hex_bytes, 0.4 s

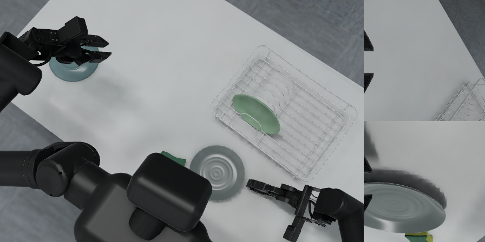R 226 1384 161, -73 59 33, -55 -81 23, 25. L -223 1127 520, 61 74 28, 29 12 -95, 27. Camera 1433, 0 96 26, 100 0 0

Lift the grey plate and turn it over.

80C7EC8F17F8805802C23800800800800800800C24
